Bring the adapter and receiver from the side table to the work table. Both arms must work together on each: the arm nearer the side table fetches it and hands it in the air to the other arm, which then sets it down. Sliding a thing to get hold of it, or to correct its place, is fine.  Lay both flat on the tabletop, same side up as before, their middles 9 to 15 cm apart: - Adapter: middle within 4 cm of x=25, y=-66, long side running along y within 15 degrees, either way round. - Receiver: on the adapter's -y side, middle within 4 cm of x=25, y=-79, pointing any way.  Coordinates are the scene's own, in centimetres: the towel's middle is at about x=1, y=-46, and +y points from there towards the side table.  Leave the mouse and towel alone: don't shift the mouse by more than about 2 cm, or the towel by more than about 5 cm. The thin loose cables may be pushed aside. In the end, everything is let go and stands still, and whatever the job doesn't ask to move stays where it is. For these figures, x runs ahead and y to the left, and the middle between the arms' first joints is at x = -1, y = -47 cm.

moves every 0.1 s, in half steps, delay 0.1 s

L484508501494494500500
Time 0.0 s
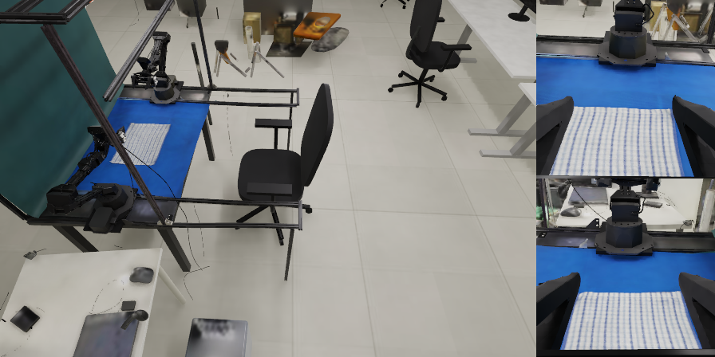C551 R305757628492500400400495508067 L299758543503503600600496497067

L470514500486490501500
L446524497476480501500
L429524492470474502500
L421522485468470500500
L421520479468470498500
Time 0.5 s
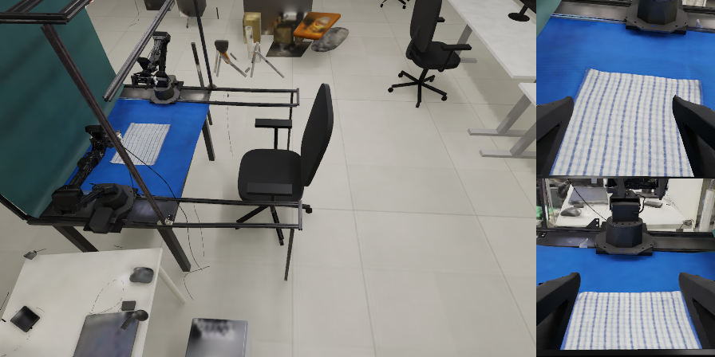C551 R305758628492500400400495508067 L290765542492520598599496509067

L424518471468470496500
L428516464470470496500
L433516454470470494500
L435514450469470492500
L440514441469468490500
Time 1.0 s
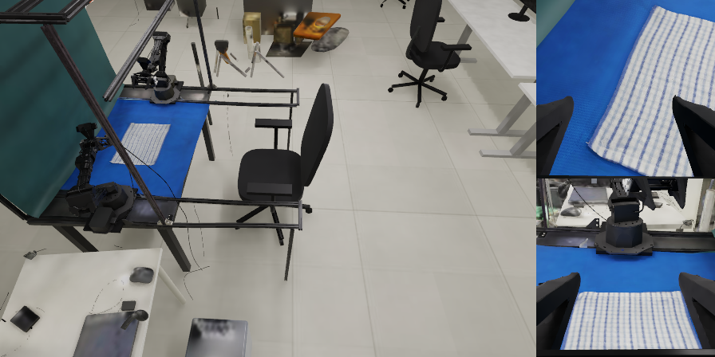C551 R305758628492500400400495508067 L273773532471548583594497535067

L446510437469468490500
L454508433471470488500
L458508428471470486500
L463504424473468486500
L469504424473468486500
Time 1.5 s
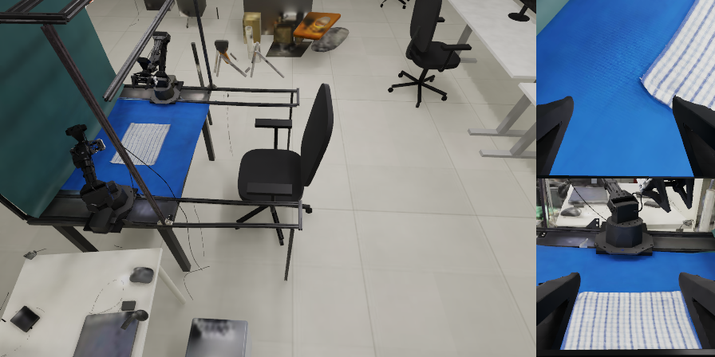C551 R305758628492500400400495508067 L264778519461568562584498554067

L473502423475466485500
L471500422479464483500
L469498422481462485500
L467498422483458485500
L467498424485460487500
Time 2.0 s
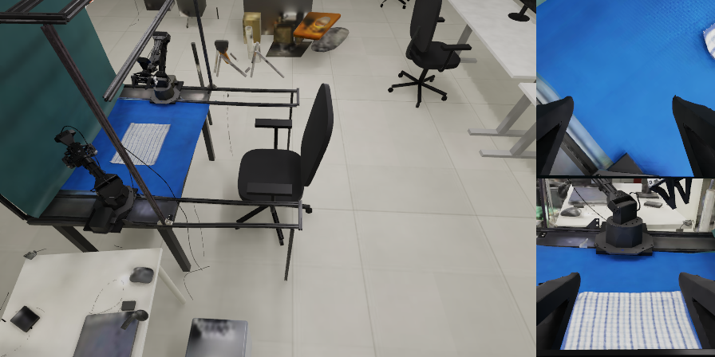C551 R305758628492500400400495508067 L258780501457582537566500575067

L465500424487458487500
L463498422491456489500
L463500422491456489500
L473496450496472494500
L475496449496472496500
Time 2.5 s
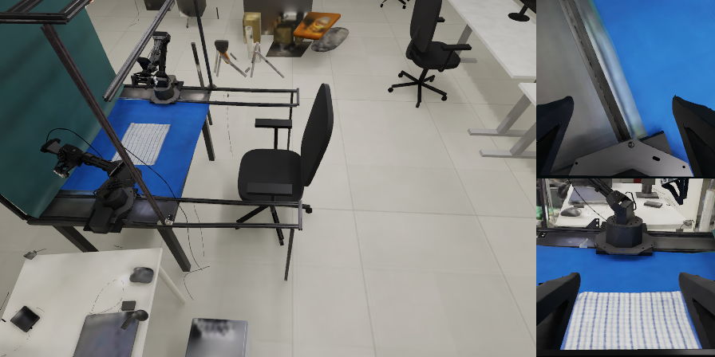C551 R305757628492500400400495508067 L252782485457589516538501592067

L474498441498470496500
L477498447498474496500
L480496439498470496500
L482498435498468494500
L485496443498472496500
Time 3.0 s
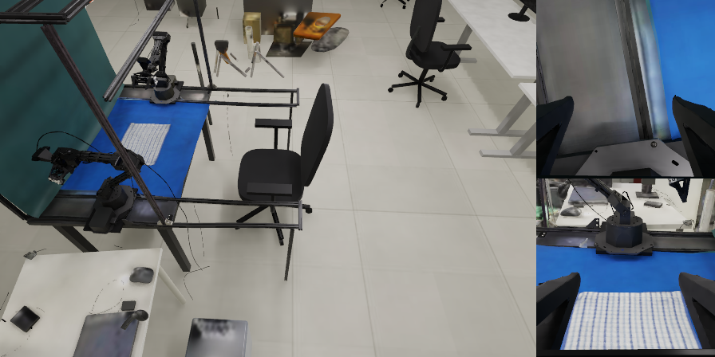C551 R305758628492500400400495508067 L247783471459591504515502599067

L490496436500470496500
L494498430500470496500
L496498438500472496500
L502498436500470496500
L506498432500468496500
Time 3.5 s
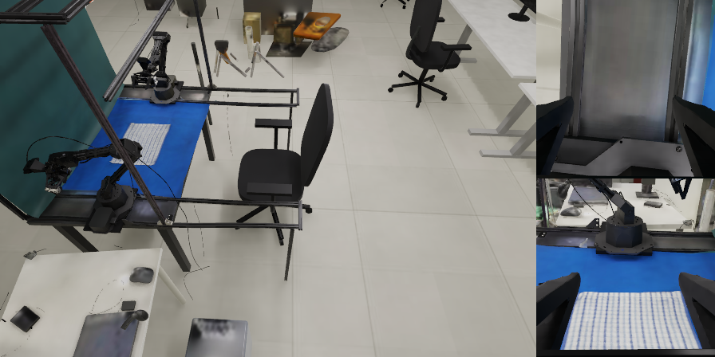C551 R305758628492500400400495508067 L247785459463593496494502600067

L504498436502472496500
L506494434502470496500
L510494427502468496500
L508492435500472498500
L506488432500472498500
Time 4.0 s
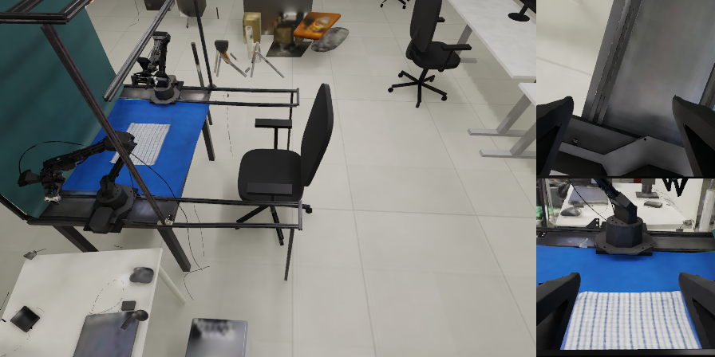C551 R305758628492500400400495508067 L250786444470595489468501595067

L504484426500472498500
L504484428500472500500
L501482424500472500500
L495478418498472500500
L495478412498470500500
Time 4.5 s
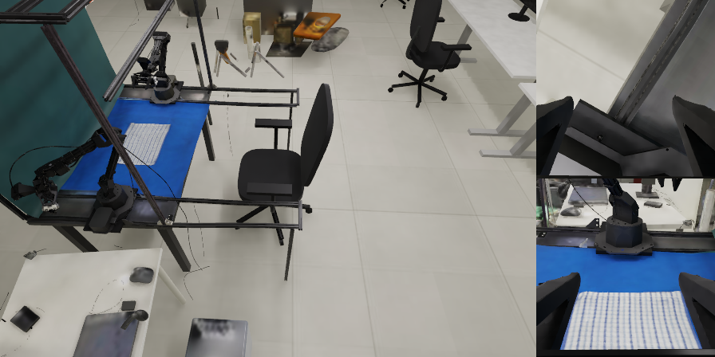C551 R305758628492500400400495508067 L251784429475596485449501586067

L491476410496472500500
L487476411496474502500
L485476411496474502500
L490478432496480502500
L486480435496482502500
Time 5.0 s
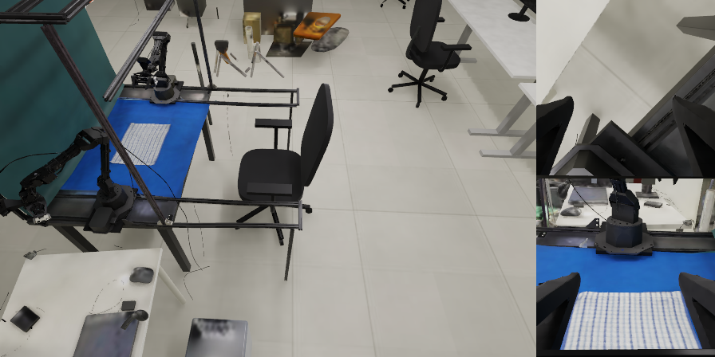C551 R305758628492500400400495508067 L249783412480596480433501575067

L481482425494482502500
L477482413492478502500
L484482435494484502500
L484484435494484504500
L484486427494482504500
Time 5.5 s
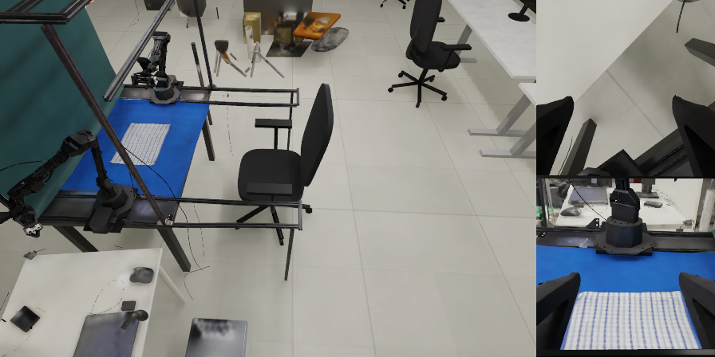C551 R305758628492500400400495508067 L245783398483596477425502566067

L483488413492480504500
L488484433492484502500
L490488432492484502500
L487490425492484502500
L489494415492480504500
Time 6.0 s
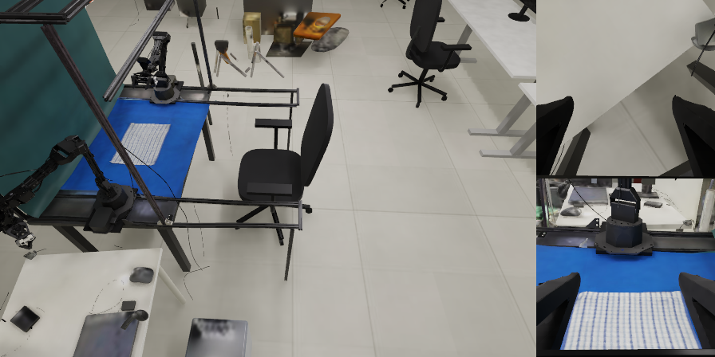C551 R305758628492500400400495508067 L241785383486596474417503555067

L492490434492484504500
L494490434490484505500
L494494426490484505500
L495500414490482503500
L496490434490486503500
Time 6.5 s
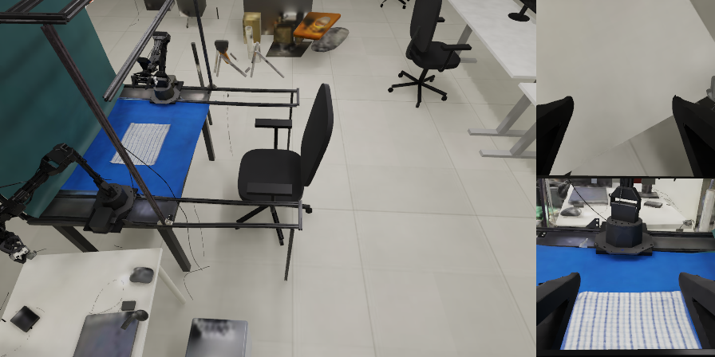C551 R305758628492500400400495508067 L239790368489595471410503544067

L498494436492486504500
L498498428490484505500
L501502416490480505500
L502494436490486505500
L504496438490486505500
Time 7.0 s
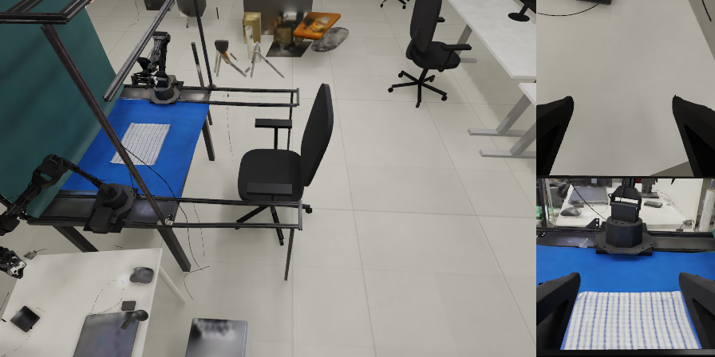C551 R305758628492500400400495508067 L239796355493595469406504533067

L502498430488484505500
L505506422488480505500
L506494438488486503500
L508498439488486503500
L508502433488484505500
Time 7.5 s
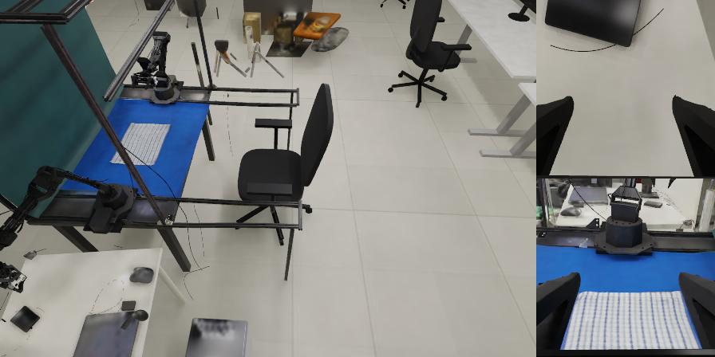C551 R305758628492500400400495508067 L239803343496594466403504523067

L512510425488482505500
L512496441488486505500
L514498441488486503500
L512498439488486505500
L512502439488486505500
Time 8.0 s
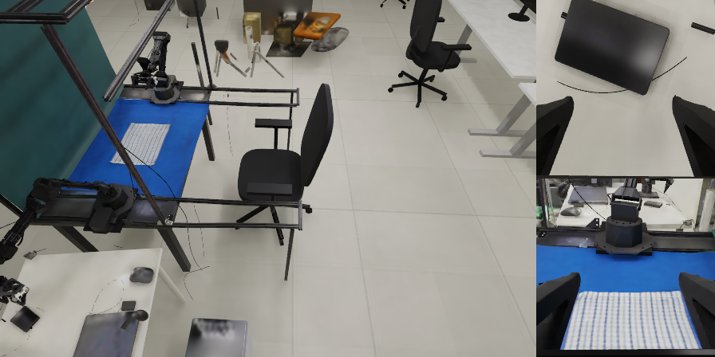C551 R305758628492500400400495508067 L241813332499593464401503511067

L515494443488488505500
L510478459488492503500
L508472465488494503500
L504472468488494503500
L508474467488494505500
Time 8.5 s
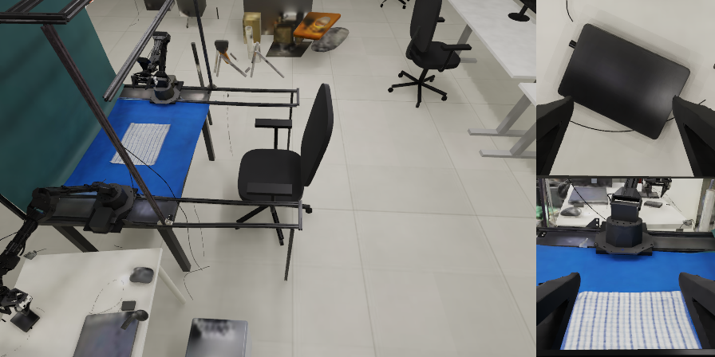C551 R305758628492500400400495508067 L243821325501593463400503504067

L508470469490494505500
L508466471490494503500
L506464474490494503500
L505464476490496503500
L505462476488496503500
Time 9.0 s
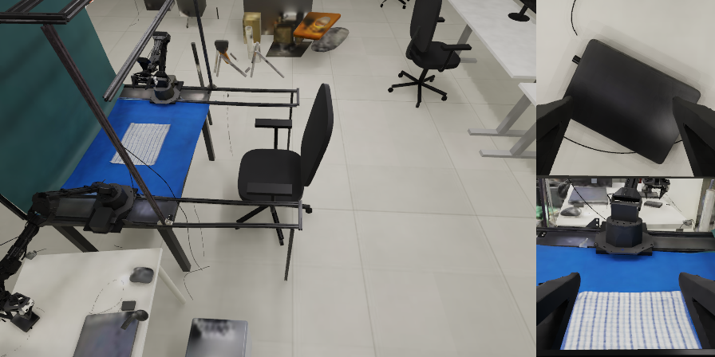C551 R305758628492500400400495508067 L244825322502593462400502500067

L507462476490496503500
L505456478490498503500
L503452482490498503500
L501450486490498503500
L501452486490500503500
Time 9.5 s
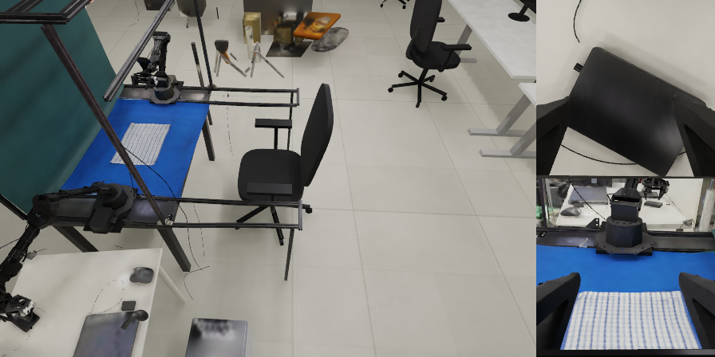C551 R305758628492500400400495508067 L245826320503592462400502499067

L499450486490500503500
L499450486490500503500
L501454488492500502500
L501456490492500502500
L502466492494500502500
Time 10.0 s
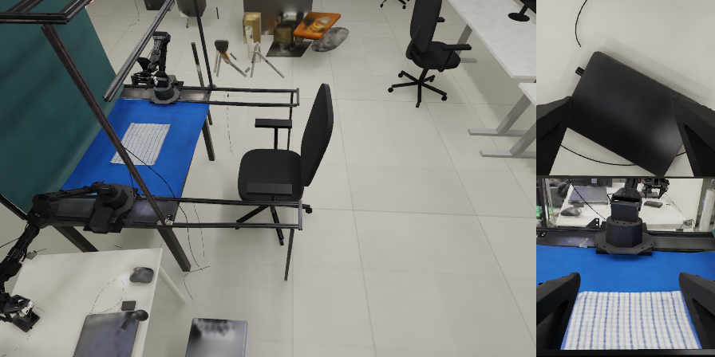C551 R305758628492500400400495508067 L245822319502591459400502498067

L500482496
L502494498
hold
hold
hold
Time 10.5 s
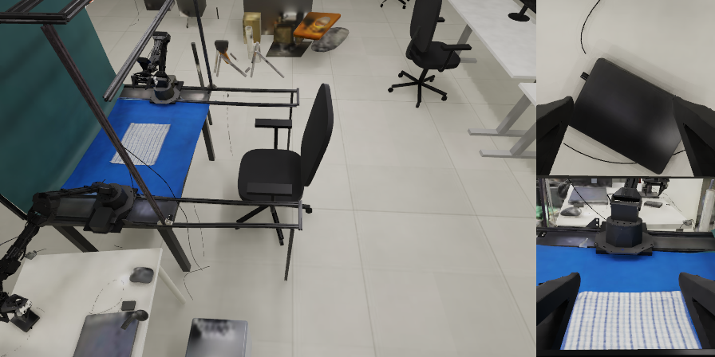C551 R305758628492500400400495508067 L245820318501591458400501498067

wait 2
L498506496
L502508492
L501516490
L503522490
L506536494
L504544494506502498500
L502542494506502498500
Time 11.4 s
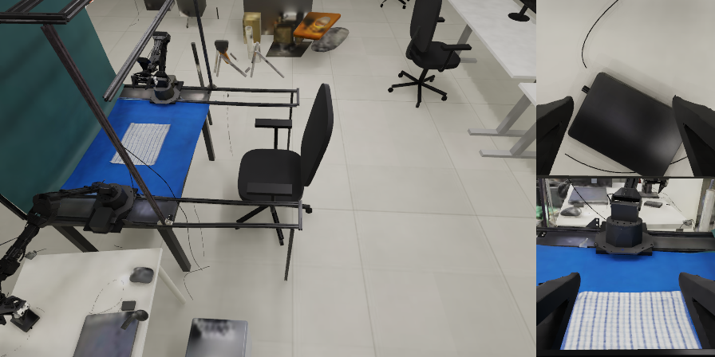C551 R305758628492500400400495508067 L245819315500590456400500499067

L504542494506500498500
L504546494506500498500
L504544492
L502542492
L504544494
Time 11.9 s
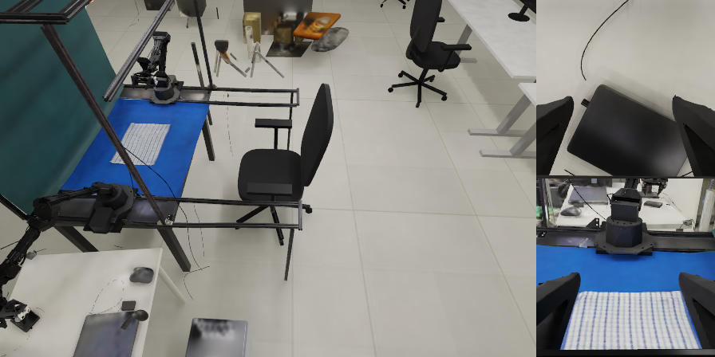C551 R305758628492500400400495508067 L246821313500590456400500500067

L504542496
L504544496
L504546498
L502540502
L502540502
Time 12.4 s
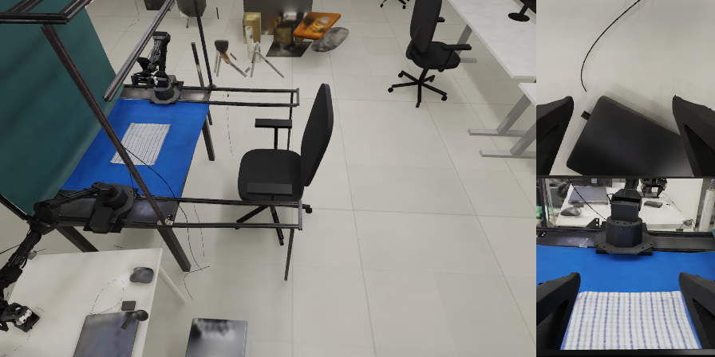C551 R305758628492500400400495508067 L246824311501590456400500499067

L502542504
L500544504
L500546504
L502546504
L502542506
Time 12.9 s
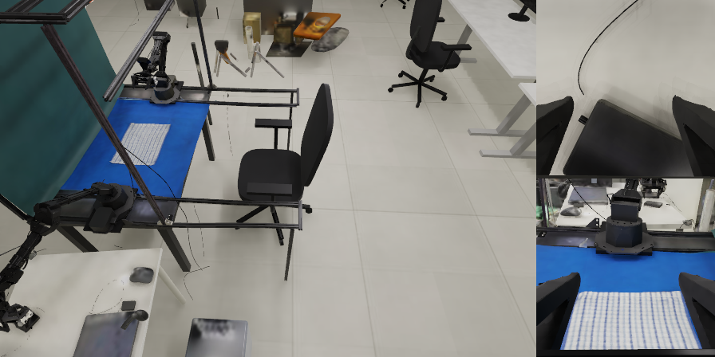C551 R305758628492500400400495508067 L246826311500590456400500500067

L502542506
L504546508506500498500
L505548510506500498500
L503546510506500498500
L503548512508500498500
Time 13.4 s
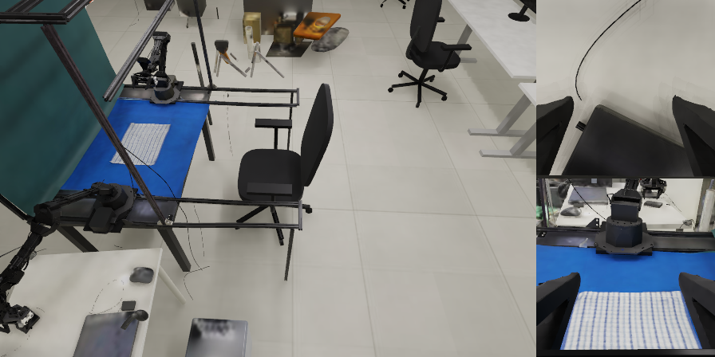C551 R305758628492500400400495508067 L246828310500589455400500500067

L503548512508500498500
L503552512508500498500
L503550510508500498500
L505550512508498498500
L505548512508498498500
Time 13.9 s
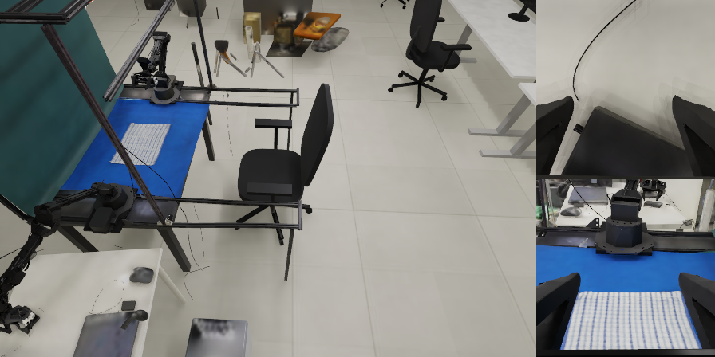C551 R305758628492500400400495508067 L246830310500589455400500500067

L503546510506500498500
L503546510506500498500
L505550512506500498500
L505550514508498498500
L505546514508498498500
